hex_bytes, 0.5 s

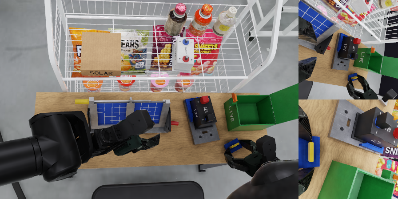R 450 937 151, -27 79 55, 89 0 45, 60. L 128 776 169, 68 67 30, 41 -1 -91, 32. Camera 854, 13 94 32, 99 -14 0

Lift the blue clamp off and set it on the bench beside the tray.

81D7F27F680480B803219800800800800800800A36
